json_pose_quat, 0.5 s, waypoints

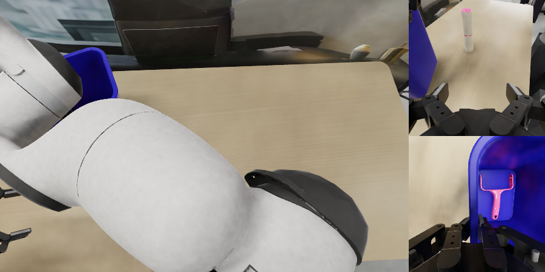R 474 270 263, 7 2 -100, 93 36 7, 8. L 259 363 233, 28 -75 -60, -93 -36 1, 85. Camera 174 -38 862, 37 -1 -93, -3 -100 0
{"right": {"position": [0.474, 0.270, 0.263], "rotation": [0.022, 0.564, 0.825, 0.029], "gripper": 0.008}, "left": {"position": [0.259, 0.363, 0.233], "rotation": [0.257, 0.739, -0.503, 0.368], "gripper": 0.085}}

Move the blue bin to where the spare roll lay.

{"right": {"position": [0.453, 0.341, 0.268], "rotation": [0.019, 0.447, 0.894, 0.038], "gripper": 0.000}, "left": {"position": [0.257, 0.363, 0.241], "rotation": [0.265, 0.728, -0.507, 0.379]}}
